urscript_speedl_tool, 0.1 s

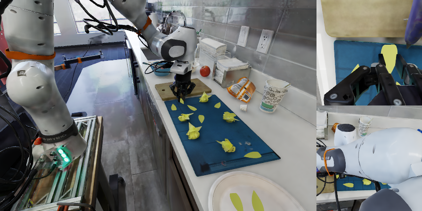R 106 432 709, -4 100 1, 97 3 23, 24. Camera 451, -2 55 83, 100 4 0

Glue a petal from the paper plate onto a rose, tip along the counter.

speedl(in_tool([-0.005, -0.001, -0.002, -0.02, 0.00, 0.03]), a=5)
rq_move(255)
